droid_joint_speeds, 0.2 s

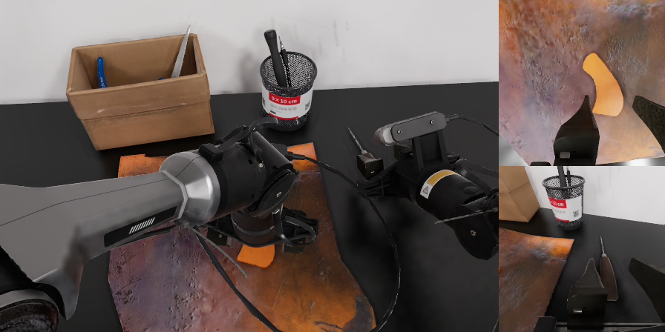R joints 16 116 -46 -4 -37 6, 458 -171 43, 82 25 -52, 29 -96 0, 55. L joints -46 121 -83 10 47 -39, 338 17 29, 21 -3 -98, -17 -99 -1, 66. Camera 40 30 575, 61 -1 -79, -4 -100 -2

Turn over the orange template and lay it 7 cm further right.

[0.00, 0.00, 0.00, 0.00, 0.00, 0.00, 0.45, 0.01, 0.07, 0.05, 0.02, -0.11, -0.02, 0.34]
